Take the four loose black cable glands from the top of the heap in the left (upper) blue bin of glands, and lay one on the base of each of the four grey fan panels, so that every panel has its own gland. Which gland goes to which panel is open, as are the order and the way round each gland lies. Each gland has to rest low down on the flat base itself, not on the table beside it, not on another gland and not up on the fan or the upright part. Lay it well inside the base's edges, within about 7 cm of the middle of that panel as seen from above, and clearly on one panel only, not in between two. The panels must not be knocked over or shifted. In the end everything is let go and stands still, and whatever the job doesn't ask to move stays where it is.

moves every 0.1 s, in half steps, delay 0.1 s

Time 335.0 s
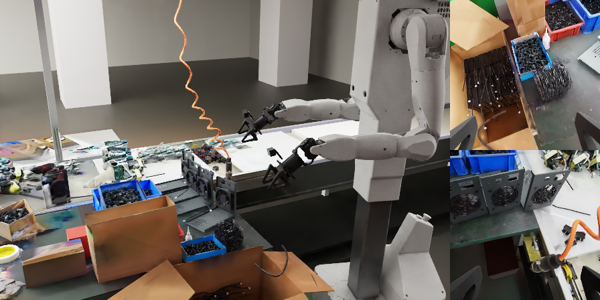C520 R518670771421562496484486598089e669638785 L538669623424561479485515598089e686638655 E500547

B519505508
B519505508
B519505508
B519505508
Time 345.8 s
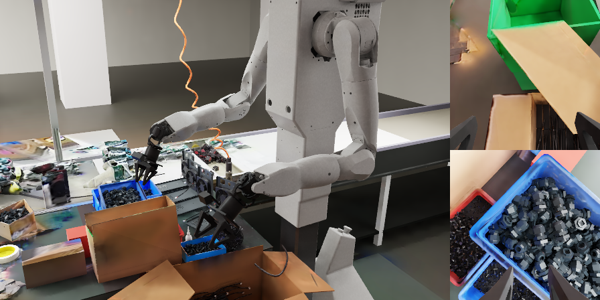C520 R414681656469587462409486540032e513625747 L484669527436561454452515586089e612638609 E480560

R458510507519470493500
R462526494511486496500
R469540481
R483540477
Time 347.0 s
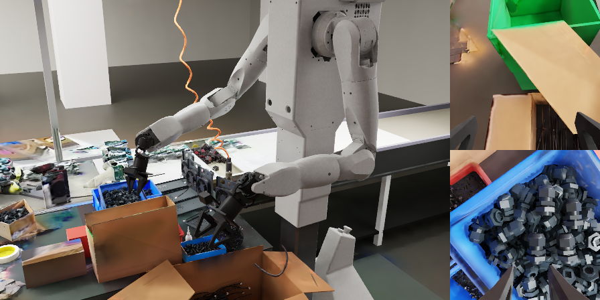C520 R407692654478592466405487527032e500620741 L484669527436561454452515586089e612638609 E480560

hold
hold
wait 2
R495512495
R489522492
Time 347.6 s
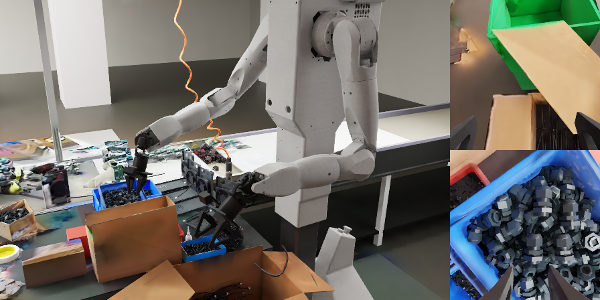C520 R406692654478591466405486526032e500620740 L484669527436561454452515586089e612638609 E480560

R487528490
R495532481
R499530480
R499526484
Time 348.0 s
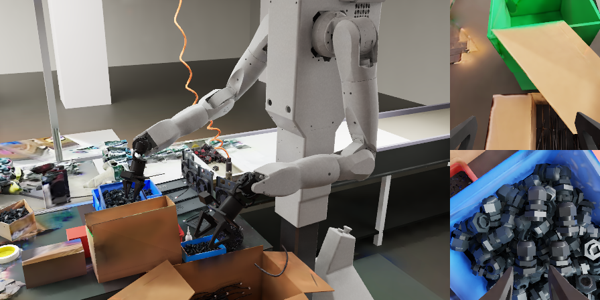C520 R404698652477591466405486527032e499620736 L484669527436561454452515586089e612638609 E480560

R498516488
R497512491
R499506494498498500476
R501502496500498500476
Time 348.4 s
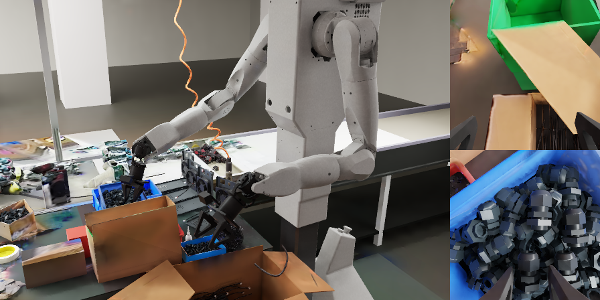C520 R403700651477591466405486527019e499621733 L484669527436561454452515586089e612638609 E480560

R502502498500500500489
R502502498500500500490
R502502500500500500490
R502484498
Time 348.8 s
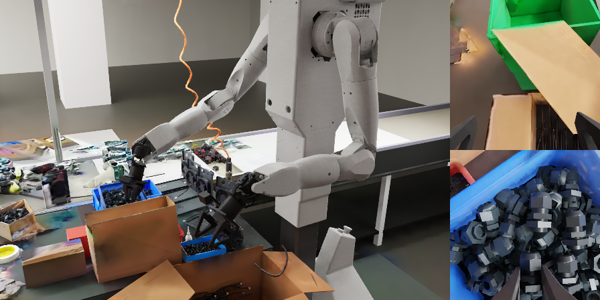C520 R403700651477591466405486526019e498621734 L484669527436561454452515586089e612638609 E480560

R502466498
R502448498
R499444506
R497464508
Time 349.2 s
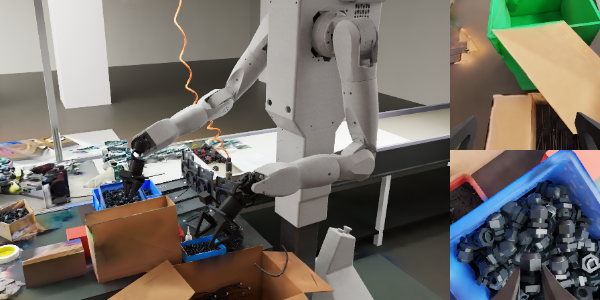C520 R403692649477591465404485525019e498620735 L484669527436561454452515586089e612638609 E480560

R499492506
R503506505
R508506501
R506504499
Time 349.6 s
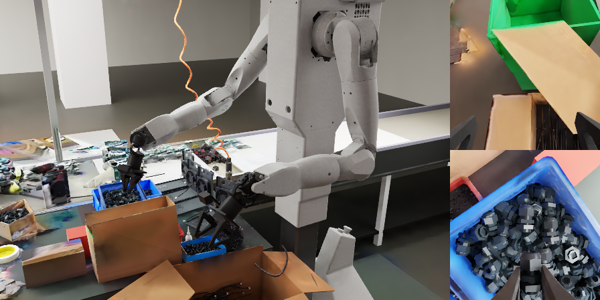C520 R401688650475591465405484526019e497619738 L484669527436561454452515586089e612638609 E480560

R506506499
R504504501
hold
hold
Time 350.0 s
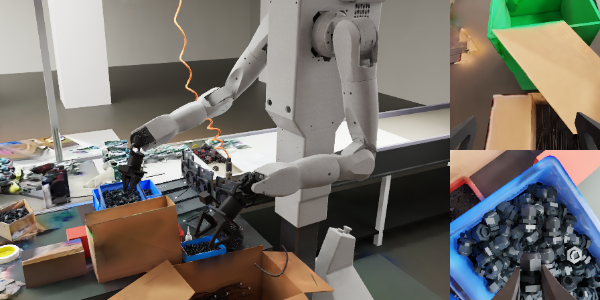C520 R402689650476591465405485526019e497619738 L484669527436561454452515586089e612638609 E480560

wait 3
R517494505
R535486510
R572484520500498498490
R594486533505498497490
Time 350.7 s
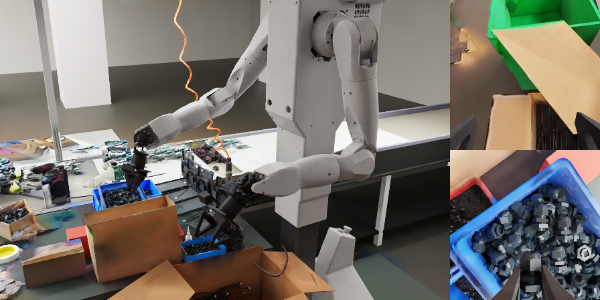C520 R410686650477591465404486526019e501620743 L484669527436561453452515586089e612638609 E480560

R613496542509494495490
R623506542511490494490
R623514540513486492490
R623520538513486492490
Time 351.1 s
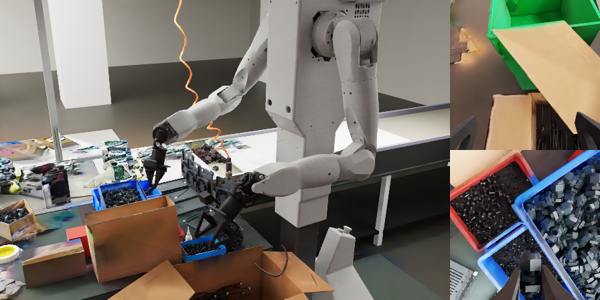C520 R433686657484594470402489519019e510619756 L484669527436561453452515586089e612638609 E480560

R618524537513488494490e544496552
R618530537513488494490
R620540536513488492490
R618546535513486492490
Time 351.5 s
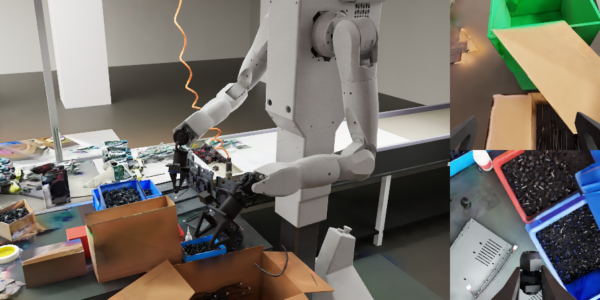C520 R457692664491597478401492509019e519619765 L484669527436561453452515586089e612638609 E480560

R610560536513488492490
R606572531512488490490
R576588529509490491490e546518493
R542602527509492495490e544526477
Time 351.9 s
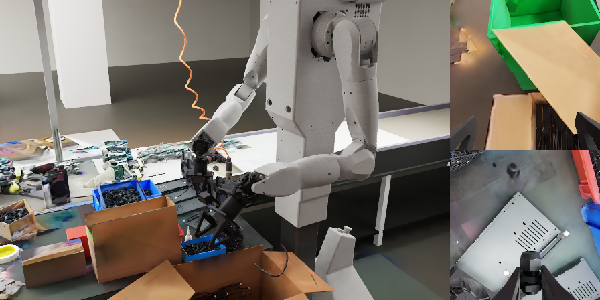C520 R478706671499599486400499500019e529621768 L484669527436561453452515586089e612638609 E480560

R521600518
R519586507
R508562503
R502548502
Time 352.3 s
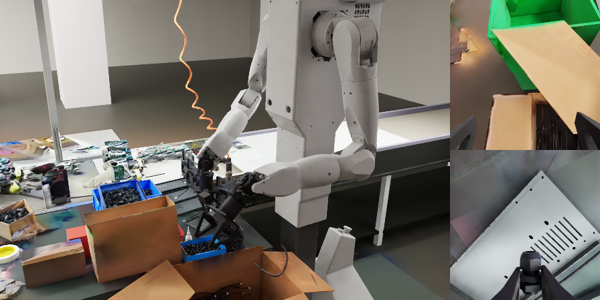C520 R481724674500599488400500499019e535625763 L484669527436561453452515586089e612638609 E480560

R500534500
R498524500e519514481
R495510495500500502524e516510486
R501502492498500500524
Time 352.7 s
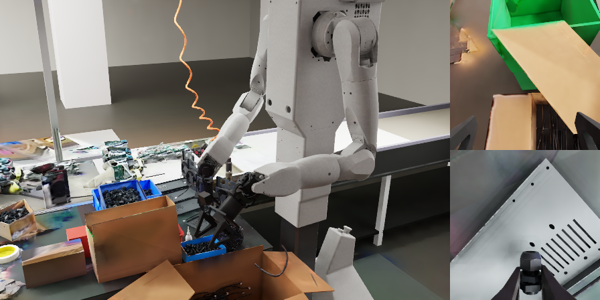C520 R480729675499599489400499500025e537627760 L484669527436561453452515586089e612638609 E480560

R503500494498498500517
hold
R496500499
hold
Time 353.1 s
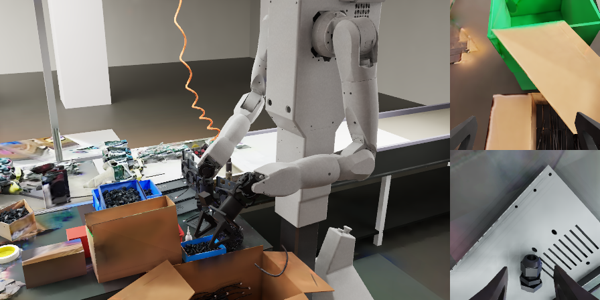C520 R481729674500599488400500499041e538628760 L484669527436561453452515586089e612638609 E480560

hold
hold
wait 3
R498480500
R496460497
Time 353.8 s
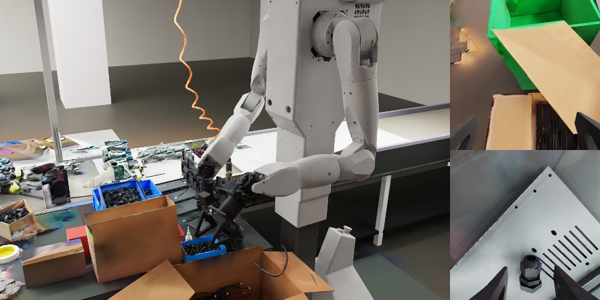C520 R481728673500599488400500498041e537627761 L484669527436561453452515586089e612638609 E480560

R491422492
R484398489
R464386482498500502500e476484522
R447388477495502503500e470488511
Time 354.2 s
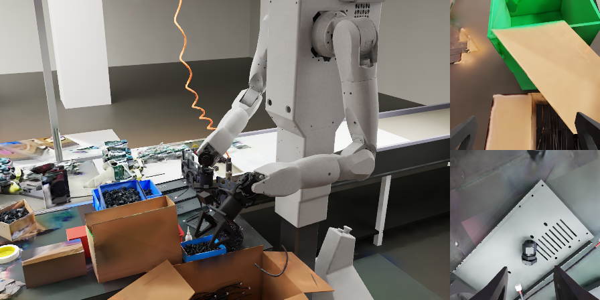C520 R480710672502599487400501497041e533624765 L484669527436561453452515586089e612638609 E480560

R417408472495502503500
R404424466494500501500
R372434467493502503500e431500461
R363444468493502505500e433502449
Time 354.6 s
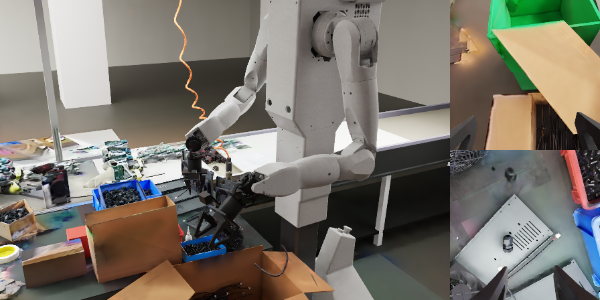C520 R463694667502599484400501499041e523622762 L484669527436561454452515586089e612638609 E480560

R368456465493502503500
R379462458494500501500
R373464461494500501500
R366462462491502503500
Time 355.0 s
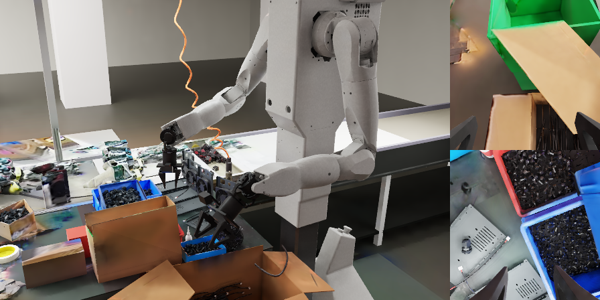C520 R438688662500598480400500499041e510621752 L484669527436561454452515586089e612638609 E480560

R366462464492502501500e434492420
R370464463494502501500e435488415
R369470461494502501500
R370474463494500501500
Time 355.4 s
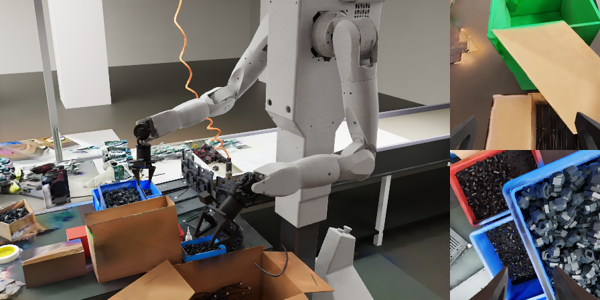C520 R413682657500597476400500500041e496618738 L484669527436561454452515586089e612638609 E480560

R376490466
R382504465e432460396
R429528462e458474408
R470548463e481490426
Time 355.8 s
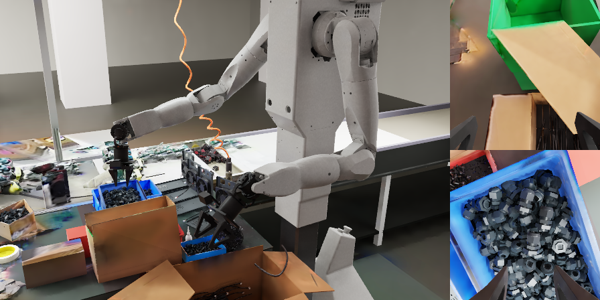C520 R392684653499597475400499501041e486613723 L484669527436561454452515586089e612638609 E480560

R499546471
R511542482
R506520491
R499504496
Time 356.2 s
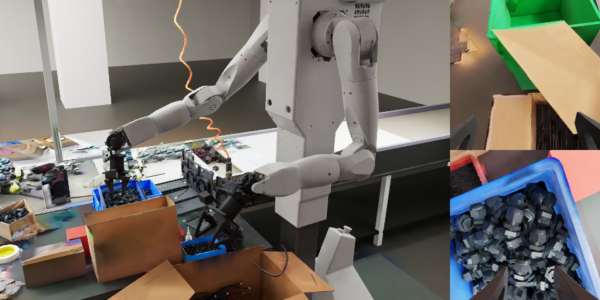C520 R393693649501597475400501500041e484612714 L484669527436561454452515586089e612638609 E480560

R496496497
R496496497
R496496497
R496496497
R496496497
R496498497
hold
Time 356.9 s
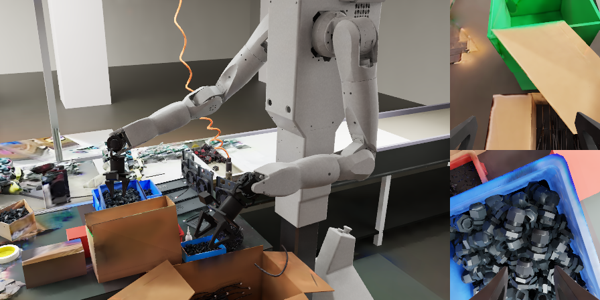C520 R393692648500597474400500500041e484612714 L484669527436561454452515586089e612638609 E480560

hold
hold
hold
R496512499
R492524499
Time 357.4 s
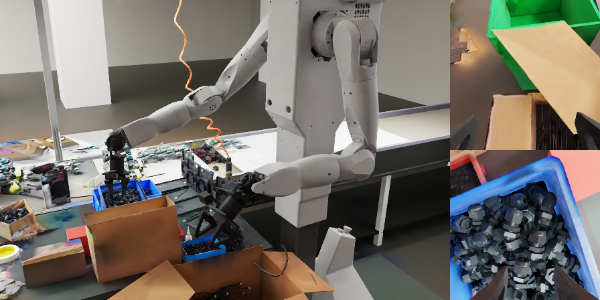C520 R392693649500597474400500500041e484612712 L484669527436561454452515586089e612638609 E480560

R495530493
R501530484
R503526484
R504524486
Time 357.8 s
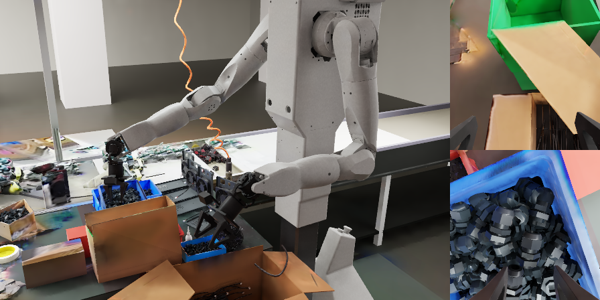C520 R391698648500597474400501500042e483610708 L484669527436561454452515586089e612638609 E480560

R501522492
R501520496
R508518503500500498466
R509516508502500498466
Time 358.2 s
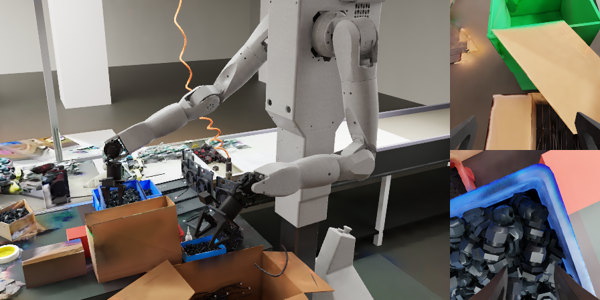C520 R390699645499596473400499500035e482609704 L484669527436561454452515586089e612638609 E480560

R507512509502500498481
R509510509503500496494
R509510508503500496493
R509512508502500498493
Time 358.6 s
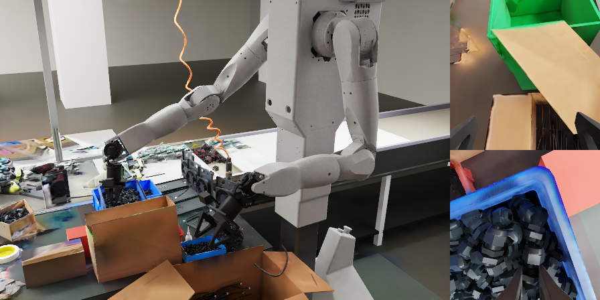C520 R389699644498596472400498500015e482609704 L484669527436561454452515586089e612638609 E480560

R509492508
R509472506
R503456507
R492440501
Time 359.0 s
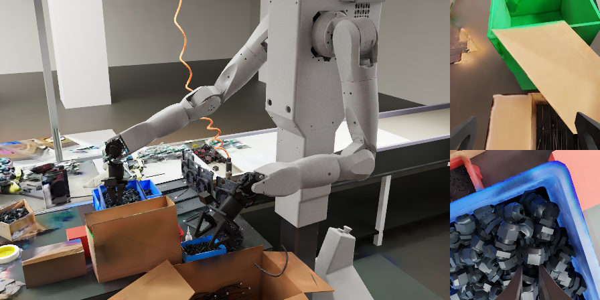C520 R393696646501597474400501499015e483611708 L484669527436561453452515586089e612638609 E480560

R488456498
R488478496
R492492499
R493492495
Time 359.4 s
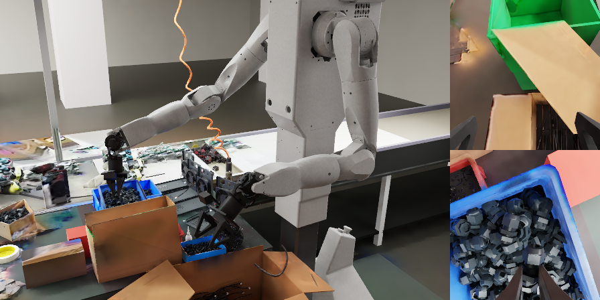C520 R392691647500597474400500499015e483611712 L484669527436561453452515586089e612638609 E480560

R493492495
R495494495
R497496495
R498498498
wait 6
R514496514
R528490529
R550488553
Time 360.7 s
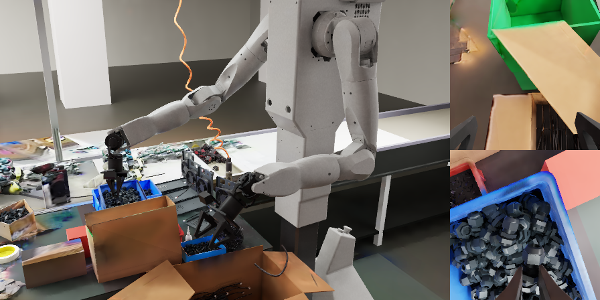C520 R393687645499596473400498499015e485612716 L485669527436561453452515586089e612638609 E480560

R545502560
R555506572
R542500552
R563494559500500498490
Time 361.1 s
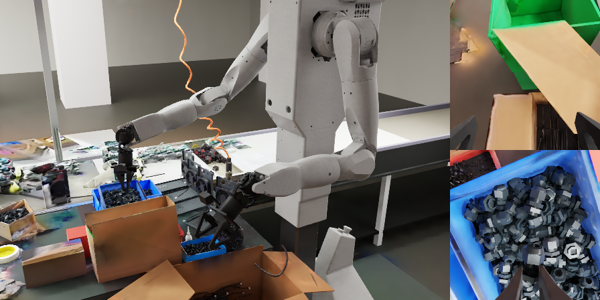C520 R401687655499597474400499499015e491616729 L485669527436561453452515586089e612638609 E480560

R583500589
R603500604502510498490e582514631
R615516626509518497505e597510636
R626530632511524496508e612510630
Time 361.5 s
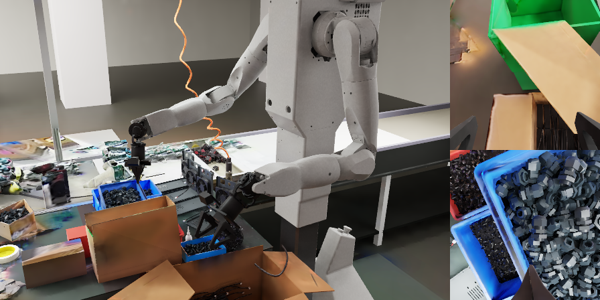C520 R414685669498597474400499504001e501619746 L485669527436561453452515586089e612638609 E480560

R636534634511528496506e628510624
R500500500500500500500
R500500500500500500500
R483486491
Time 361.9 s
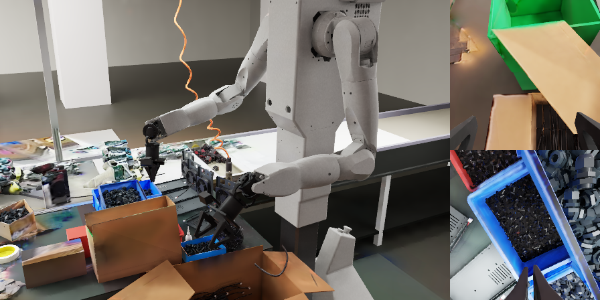C520 R423690678499597477401501510005e509620755 L484669527436561454452515586089e612638609 E480560

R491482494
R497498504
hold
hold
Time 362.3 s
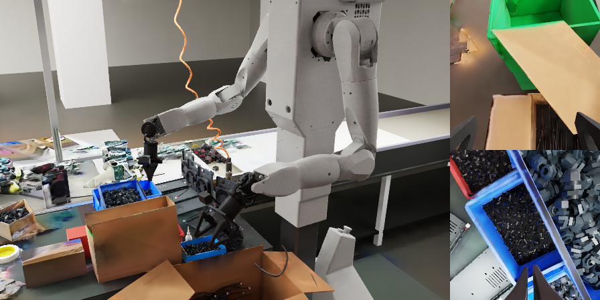C520 R421687676497597476401499510005e508620754 L484669527436561454452515586089e612638609 E480560

hold
R489498490502498498531
R477496478503498496531
R451486454509496491517
R430476434514492486500
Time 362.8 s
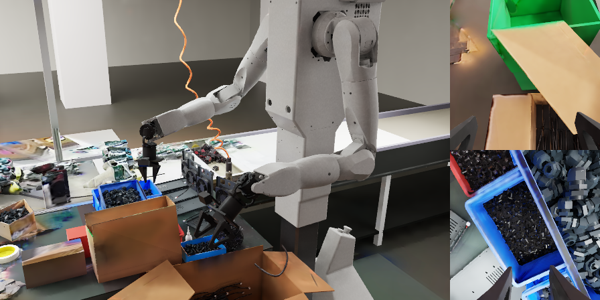C520 R419688675501598480400503509035e503619749 L484669527436561454452515586089e612638609 E480560

R418474420517490484500e393468373
R411474411519490481500e389458348
R424490417515492484500e409464358
R437504425510492489500e429470371
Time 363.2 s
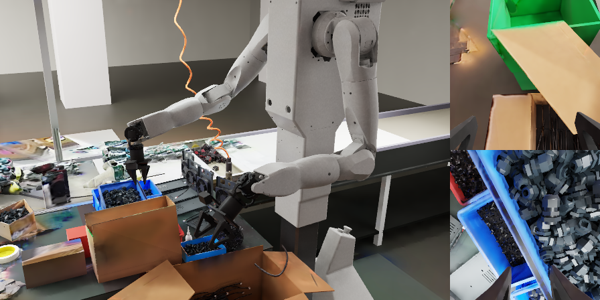C520 R410688667510599488401510507035e492615735 L484669527436561454452515586089e612638609 E480560

R457514440507494493500e455480402
R480518460e480492436
R495508479
R503506496
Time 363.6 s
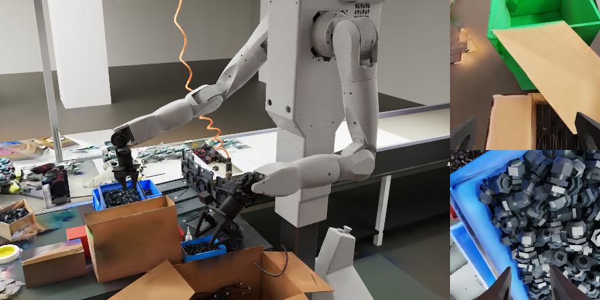C520 R404689656513599490401513504035e485613722 L485669527436561453452515586089e612638609 E480560

R501504506
R501502504
hold
hold
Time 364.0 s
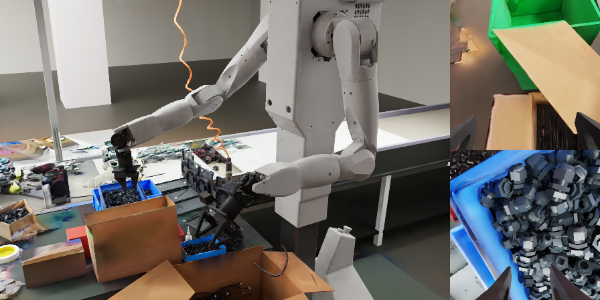C520 R404690657513599491401513504035e485613721 L485669527436561453452515586089e612638609 E480560

hold
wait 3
R506516499
R512530498
R515540496
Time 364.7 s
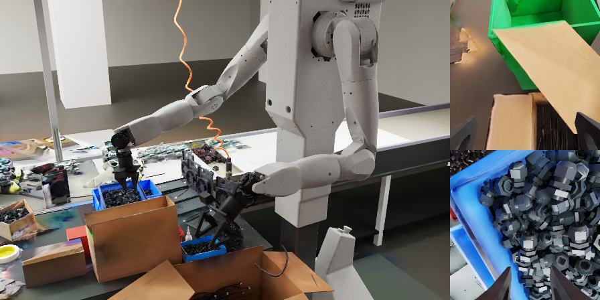C520 R404692658512599491401512504035e486613721 L485669527436561453452515586089e612638609 E480560

R515542492
R512534490
R508526489
R503518492
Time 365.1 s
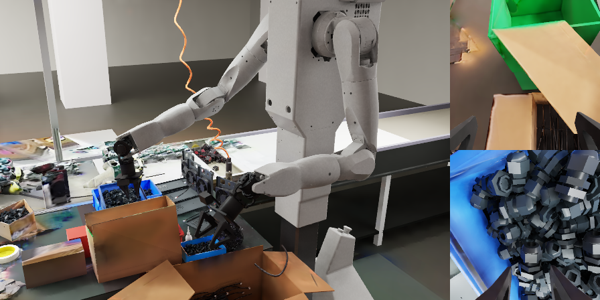C520 R406699658513599491401513504035e487615718 L485669527436561453452515586089e612638609 E480560

R503514494
R501506494
R501500492
R499498492
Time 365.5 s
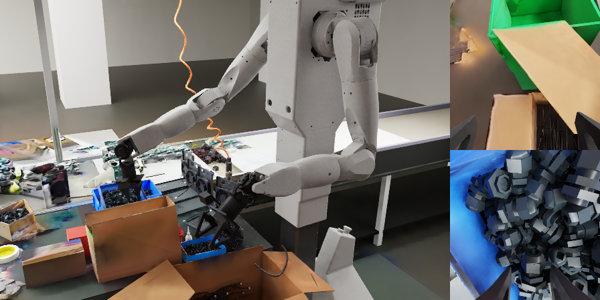C520 R407701658513599492401513504035e488615717 L485669527436561453452515586089e612638609 E480560

R499498492
R499498494
R501500494
hold
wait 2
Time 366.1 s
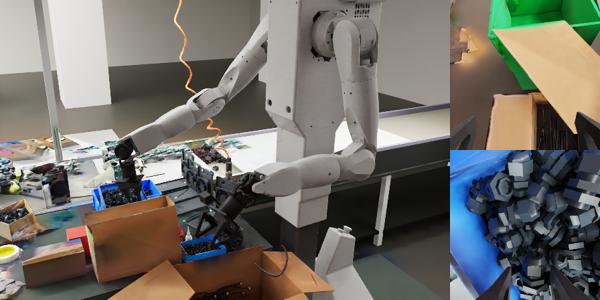C520 R407701657513599491401513504035e488615717 L485669527436561453452515586089e612638609 E480560

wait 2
R499500494500500500495
R498500489500500500495
R497500491500500500475
R495496493500500502478
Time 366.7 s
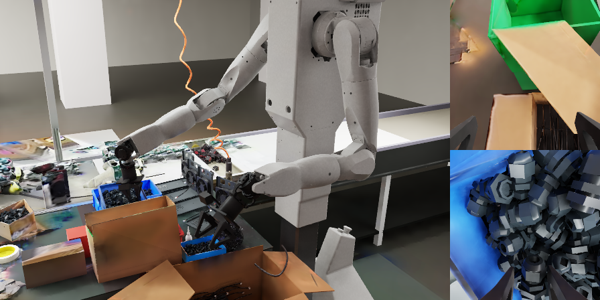C520 R408702657514599491401514504021e488615716 L485669527436561453452515586089e612638609 E480560

R494496497500500502487
R498498500500500500488
R498498502500500500487
R498478500
